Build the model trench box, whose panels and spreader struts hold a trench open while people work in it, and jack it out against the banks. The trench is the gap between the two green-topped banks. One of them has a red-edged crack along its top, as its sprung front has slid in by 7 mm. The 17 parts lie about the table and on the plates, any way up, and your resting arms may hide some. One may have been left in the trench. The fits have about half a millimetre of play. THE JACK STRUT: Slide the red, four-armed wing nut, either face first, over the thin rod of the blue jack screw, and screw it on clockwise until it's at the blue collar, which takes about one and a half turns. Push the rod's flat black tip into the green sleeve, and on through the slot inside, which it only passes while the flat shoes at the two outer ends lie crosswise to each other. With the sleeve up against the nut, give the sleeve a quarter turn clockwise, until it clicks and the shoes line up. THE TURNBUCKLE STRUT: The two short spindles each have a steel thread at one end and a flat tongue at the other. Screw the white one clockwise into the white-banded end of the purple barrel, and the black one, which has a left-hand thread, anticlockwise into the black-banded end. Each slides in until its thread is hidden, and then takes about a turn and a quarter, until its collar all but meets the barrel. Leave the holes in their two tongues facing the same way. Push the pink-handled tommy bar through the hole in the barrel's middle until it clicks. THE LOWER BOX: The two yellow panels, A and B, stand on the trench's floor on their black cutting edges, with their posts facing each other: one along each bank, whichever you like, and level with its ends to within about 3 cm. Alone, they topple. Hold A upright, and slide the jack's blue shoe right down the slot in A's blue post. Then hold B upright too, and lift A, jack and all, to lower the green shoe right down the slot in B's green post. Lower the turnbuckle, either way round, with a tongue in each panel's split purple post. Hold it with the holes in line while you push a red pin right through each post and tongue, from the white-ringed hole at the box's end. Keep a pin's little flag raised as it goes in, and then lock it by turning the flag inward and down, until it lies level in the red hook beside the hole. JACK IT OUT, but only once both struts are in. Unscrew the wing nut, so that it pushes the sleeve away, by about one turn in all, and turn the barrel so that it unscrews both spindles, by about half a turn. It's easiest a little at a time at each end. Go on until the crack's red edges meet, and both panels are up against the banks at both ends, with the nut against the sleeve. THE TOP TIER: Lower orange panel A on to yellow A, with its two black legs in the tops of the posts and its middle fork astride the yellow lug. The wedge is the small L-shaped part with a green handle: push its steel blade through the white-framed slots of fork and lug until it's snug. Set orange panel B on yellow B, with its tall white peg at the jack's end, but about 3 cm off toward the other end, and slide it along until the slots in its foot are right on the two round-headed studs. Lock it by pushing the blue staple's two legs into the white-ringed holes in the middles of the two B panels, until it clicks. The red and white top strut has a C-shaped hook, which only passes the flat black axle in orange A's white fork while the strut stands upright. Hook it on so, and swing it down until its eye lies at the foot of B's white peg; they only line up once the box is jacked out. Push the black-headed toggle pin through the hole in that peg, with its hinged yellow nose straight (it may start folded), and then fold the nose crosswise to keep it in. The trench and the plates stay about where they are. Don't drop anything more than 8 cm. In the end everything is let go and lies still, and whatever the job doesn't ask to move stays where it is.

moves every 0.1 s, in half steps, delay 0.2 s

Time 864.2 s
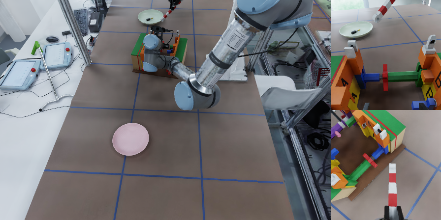C555 R511692605482597484449504586014 L492718539514565575598503480076

R465486472501514488490
R465486472501516488490
R465486472501516488490
R467486472501516488490
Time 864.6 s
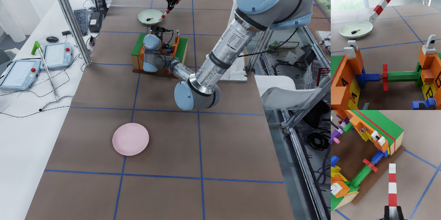C555 R507690601486598485455507589014 L492718539514565575598503480076

R467486472501516486490
R467486472501516486490
R465486472501516484490
R465486470501516484490
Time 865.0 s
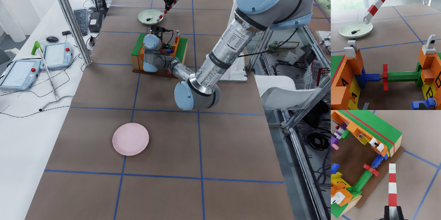C555 R503688598490599487461508592014 L492718539514565575598503480076

R465486470501516484490
R465488472499516484490
R465488472501516482490
R465488472501516482490
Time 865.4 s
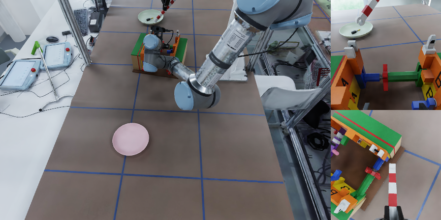C555 R498687594495599488468510594014 L492718539514565575598503480076

R465488470501516480490
R465488470501516478490
R467488470501516480490
R467488470501516478490
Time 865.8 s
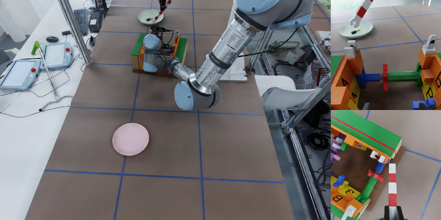C555 R494685591502599488475512596014 L492718539514565575598503480076

R467488470501516476490
R467488470503518474490
R465490470503518472490
R465490470503518470490
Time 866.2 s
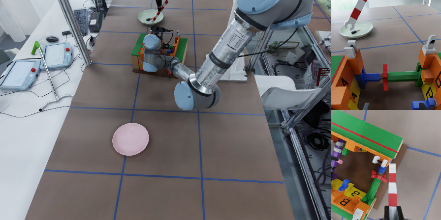C555 R491684587509599488482513597014 L492718539514565575598503480076

R465490470503518468490
R467490470502518466490
R471490473503516472490
R473492475503514472490
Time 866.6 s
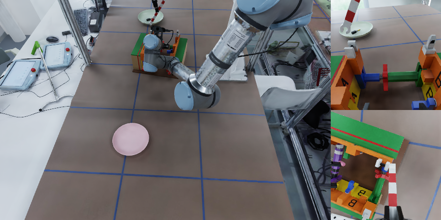C555 R486683583522597488492514599014 L492718539514565575598503480076

R475492477505514472490
R477494479505514472490
R477494479505514472490
R483494485503510478490
